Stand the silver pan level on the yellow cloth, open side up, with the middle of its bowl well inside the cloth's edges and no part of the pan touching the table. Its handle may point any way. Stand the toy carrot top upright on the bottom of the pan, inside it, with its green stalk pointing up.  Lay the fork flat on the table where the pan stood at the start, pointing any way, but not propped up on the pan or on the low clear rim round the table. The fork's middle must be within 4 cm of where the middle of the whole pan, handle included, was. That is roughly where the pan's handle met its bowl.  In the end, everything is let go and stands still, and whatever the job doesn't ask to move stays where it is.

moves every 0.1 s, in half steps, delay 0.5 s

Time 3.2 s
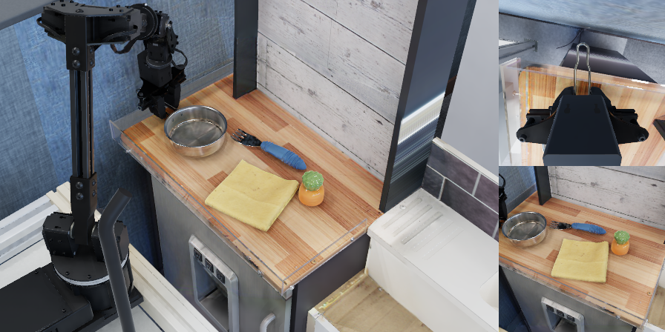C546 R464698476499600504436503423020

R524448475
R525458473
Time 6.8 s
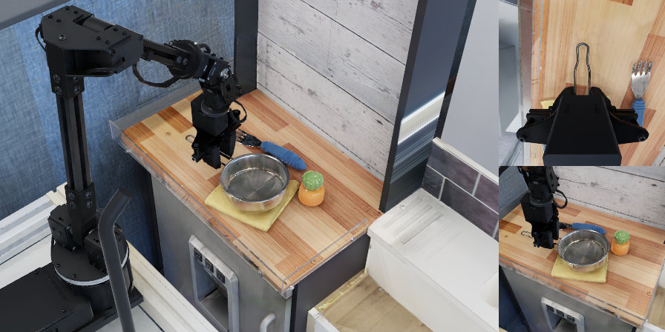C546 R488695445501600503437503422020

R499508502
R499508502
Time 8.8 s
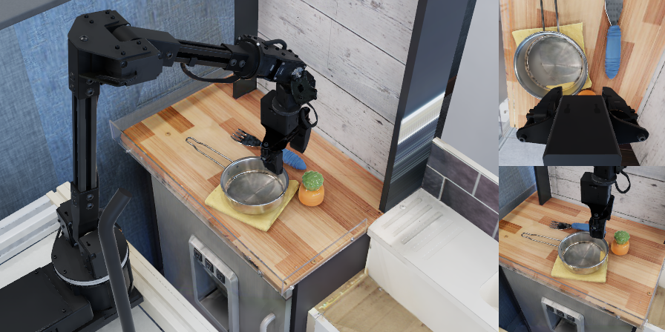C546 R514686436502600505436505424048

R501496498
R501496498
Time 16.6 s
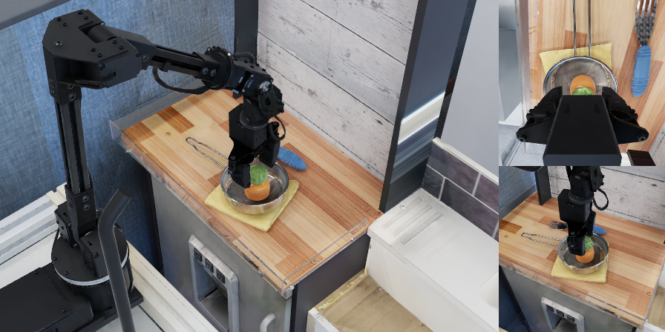C546 R502688434500600503435502424048

R514516523493498493500
R508506510496498495500
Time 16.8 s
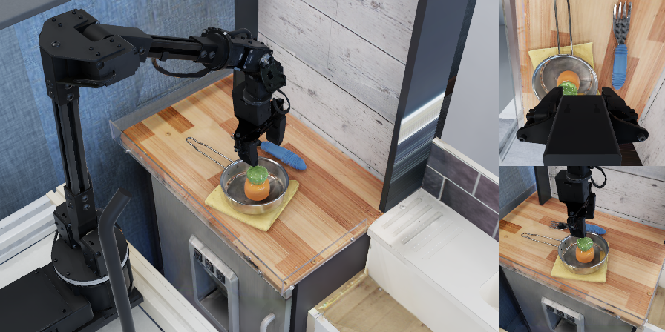C546 R505683441507600501436506424046

R506498506
R503494502
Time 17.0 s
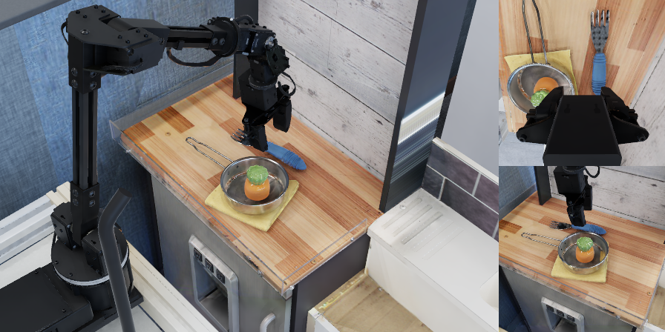C546 R508686448511599497438504422045

R503494502
R503494502
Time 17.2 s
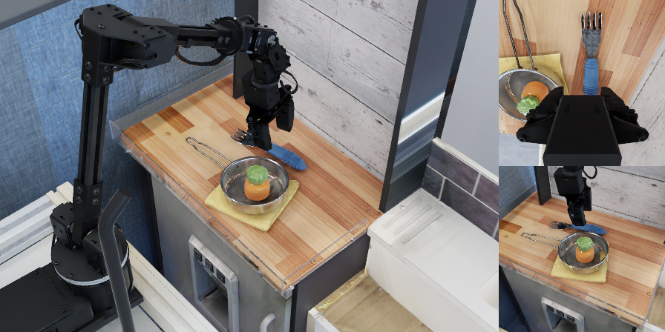C546 R509689451513599493439503421045

R504496501
R502496501
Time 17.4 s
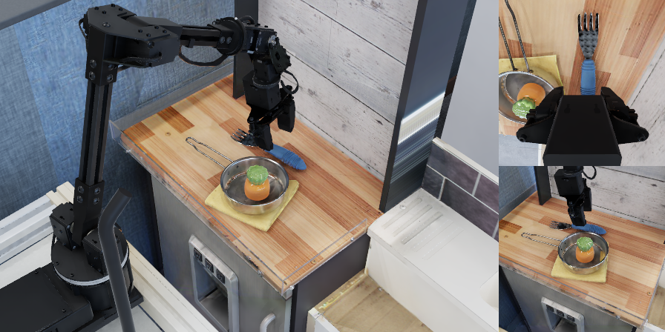C546 R509690452513599493439502421045

hold
hold
hold
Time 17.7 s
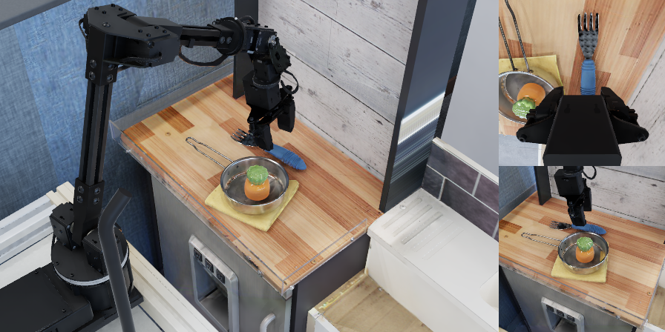C546 R509690452514599493439502421045

hold
R506512506496500495500
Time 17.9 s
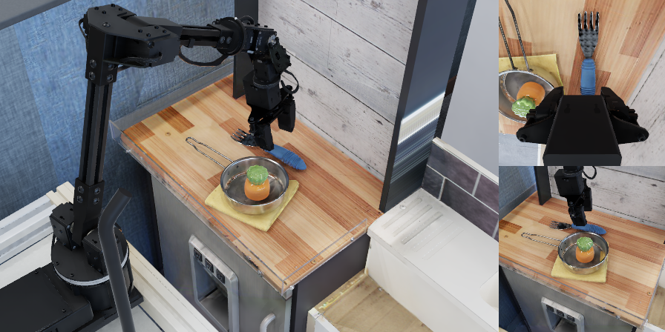C546 R510690452514599492440502420045

R509524508493500493500
R508536510493498493500
R507544512494498494500
R502540504
R497536498496498502500
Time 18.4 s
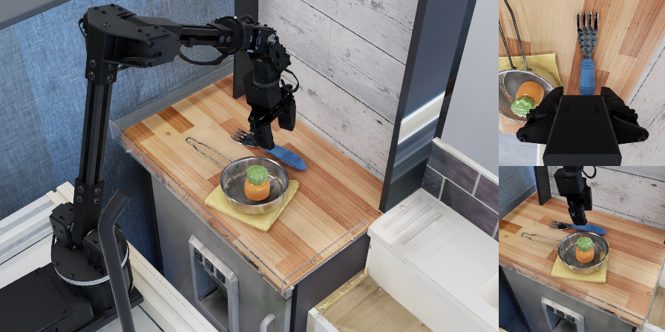C546 R510689452516598492440503420045

R496526495
R498522499
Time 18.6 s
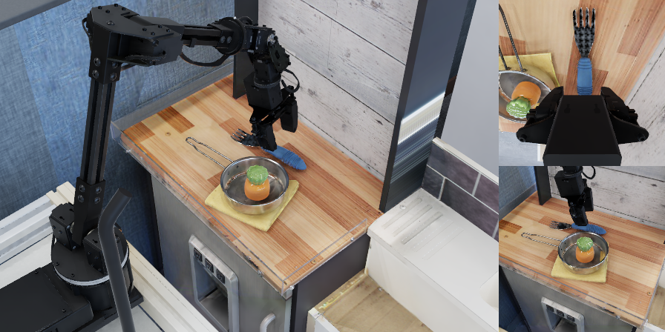C546 R511692453518598489440502420045

R498518499
R498516499
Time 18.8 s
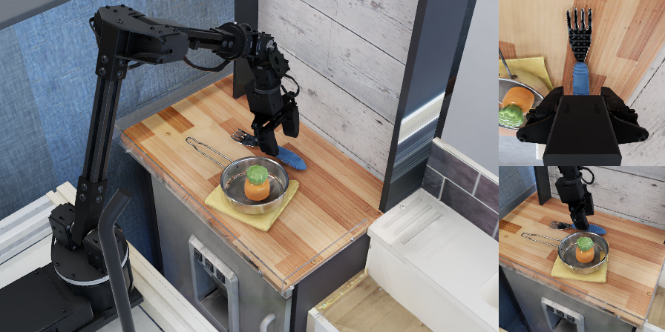C546 R512695454520597488440502420045

R498512499500500500492
R498508499500500500492
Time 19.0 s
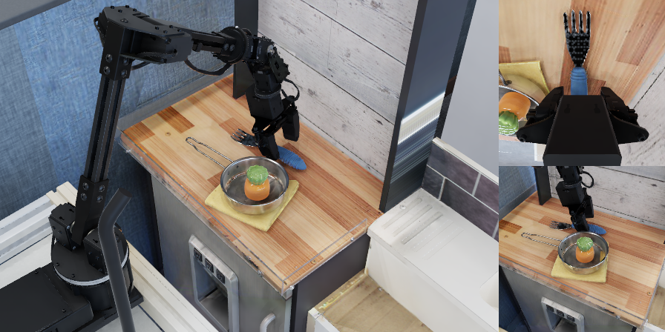C546 R512698454520597487440502420045

R498504499500500500484
R497504498500500500484
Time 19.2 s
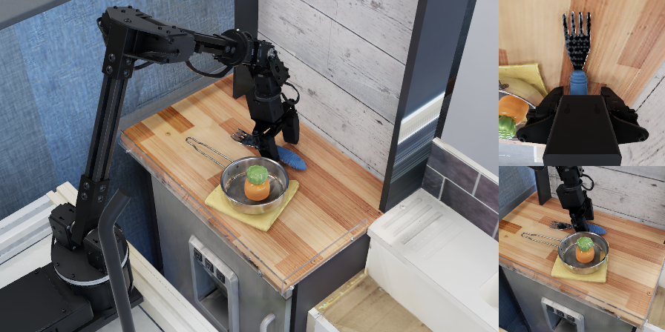C546 R512699454520597487440502420045

R497504498500498500484
R498504499499500502484
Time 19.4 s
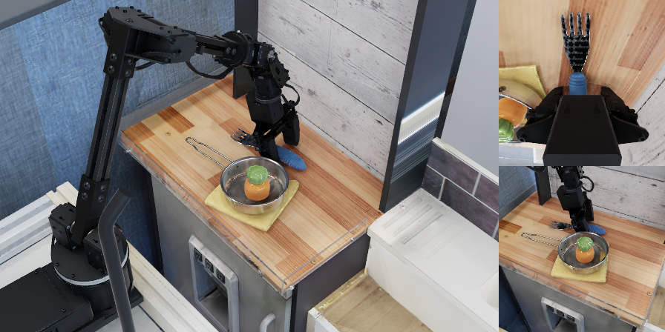C546 R512700454521597487440502420043

R498504499499500502485
R497504498500500500492
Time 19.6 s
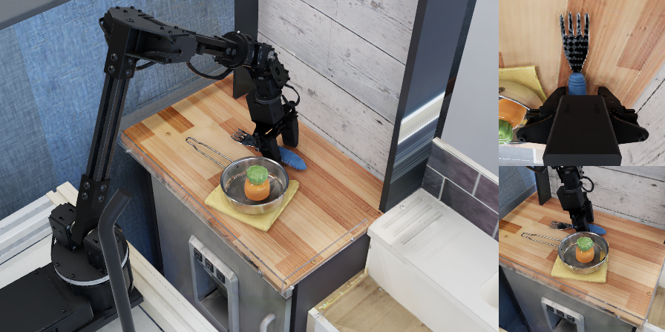C546 R512700455521597487440502420035

R498502499500500500492
R499482502500500500492
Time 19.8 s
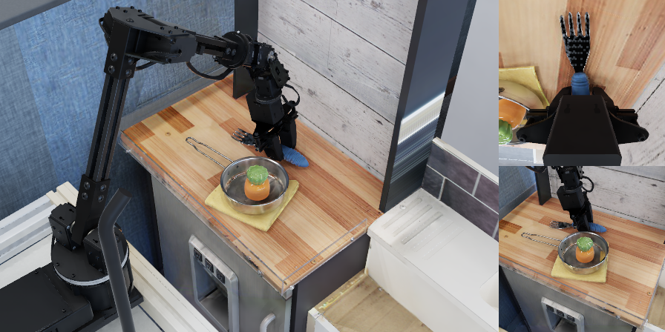C546 R512700455521597488440503420025

R499464504
R485456505502488501490
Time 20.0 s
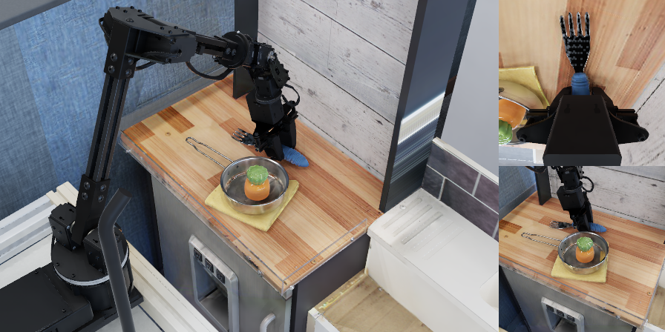C546 R512700455521597488440503420024

R471452505502474501490
R468462508502478501490
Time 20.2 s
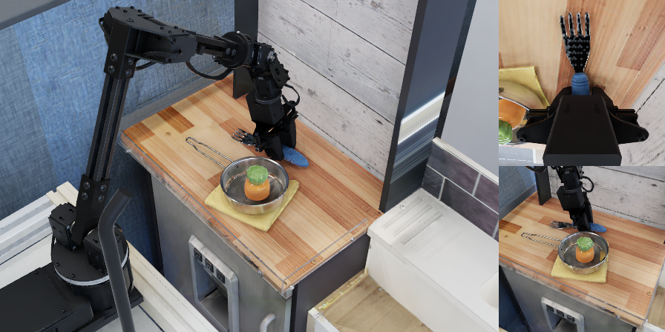C546 R512700455521597488440503420024

R473476509502484501490
R485486505502492501490
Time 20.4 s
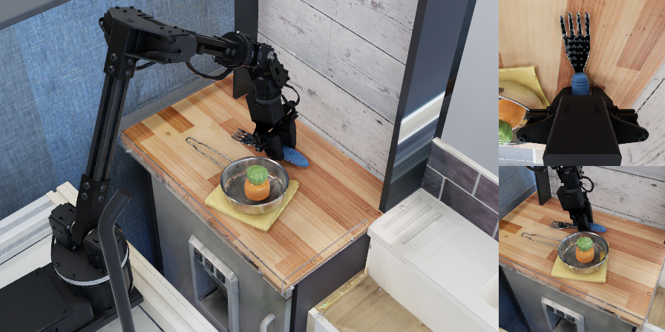C546 R512700455521597488440503420024

R493492500
R499492502
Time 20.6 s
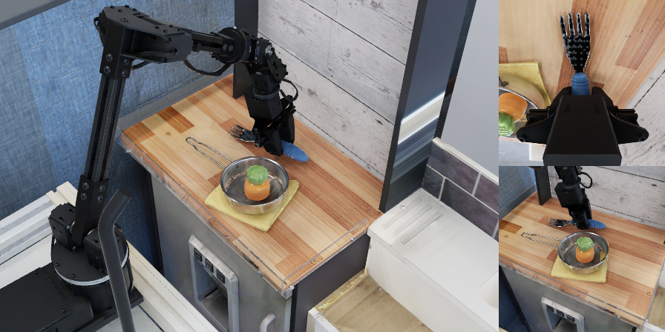C546 R511697455523597489446503416024

R499492502
R499494502
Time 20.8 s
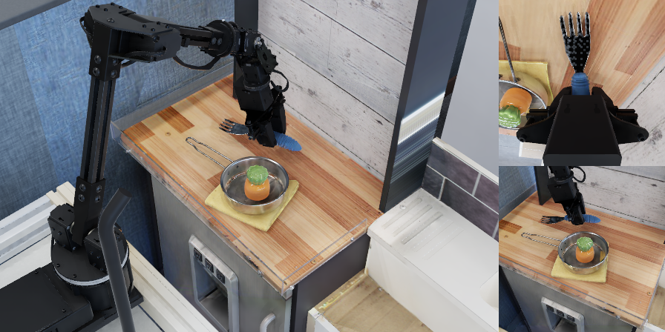C546 R508694456523597492453504412024

R499494502
R500494500
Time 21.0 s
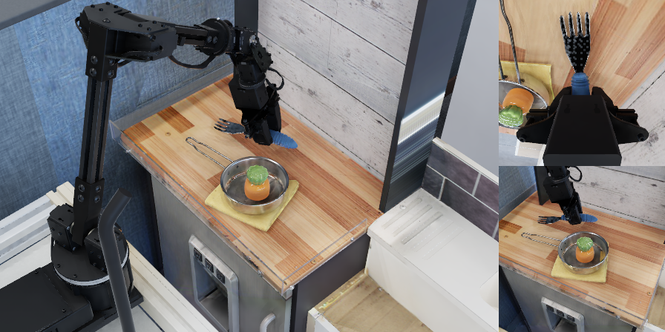C546 R507693457523597492455504411024

R500494500
hold
hold
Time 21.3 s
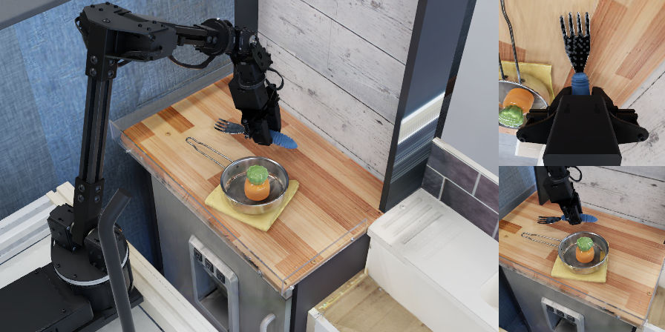C546 R507693457523597492455504411024

hold
hold
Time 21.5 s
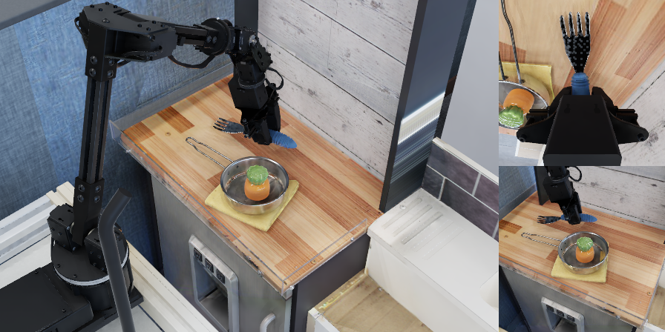C546 R506693457523597492455504411024

R498500503498490499490
R494500506498480499490
